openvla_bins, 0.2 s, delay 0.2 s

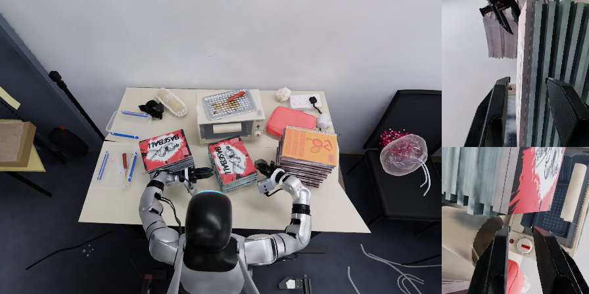R 161 83 1017, -60 -31 73, -33 -74 -58, 18. L -41 108 1019, 99 -11 6, 0 52 85, 31. Camera 1037, -2 -52 -86

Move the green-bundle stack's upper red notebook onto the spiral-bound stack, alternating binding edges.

124 130 128 128 128 128 0 128 128 127 128 129 128 100
